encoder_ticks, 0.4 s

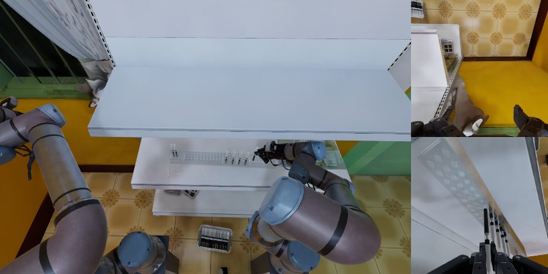R joints 58 -96 139 -130 -43 -92, 459 -205 710, 37 64 -67, -86 51 2, 10. L joints 128 -96 93 -110 -106 36, 387 683 992, 48 1 -88, 1 100 2, 88. Camera -109 29 1656, 57 3 -82, 2 -100 -2
2704,958,3629,565,1561,1004,10,3509,953,3105,800,838,2460,88

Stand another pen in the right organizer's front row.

2707,1005,3650,496,1561,1008,0,3509,953,3105,800,838,2460,88
